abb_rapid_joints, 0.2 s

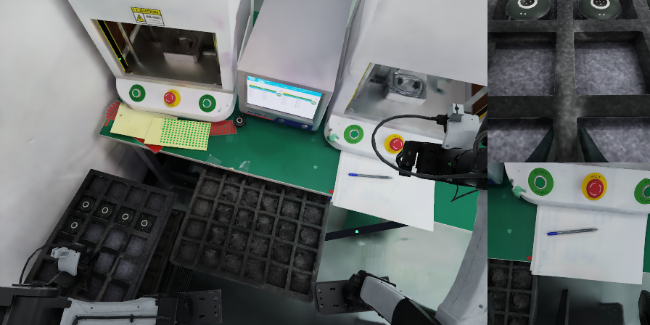R joints -27 77 97 -84 -7 -11, 255 -335 315, 44 -10 -89, -24 -97 -1, 98. L joints 82 126 65 -45 46 109, 160 507 -23, 69 -28 -67, -35 -93 3, 14. Camera 50 48 864, 39 -1 -92, -7 -100 -2
T_ROB_R: MoveAbsJ [-26.8,76.6,97.0,-84.0,-6.6,-11.1], vmax, fine, tool0;
T_ROB_R: g_MoveTo 98.2;
T_ROB_L: MoveAbsJ [82.3,126.3,65.2,-44.6,46.0,109.0], vmax, fine, tool0;
T_ROB_L: g_MoveTo 14.2;

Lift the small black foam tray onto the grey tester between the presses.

T_ROB_L: MoveAbsJ [77.8,115.7,63.9,-48.0,53.1,100.5], vmax, fine, tool0;
T_ROB_L: g_MoveTo 0.0;
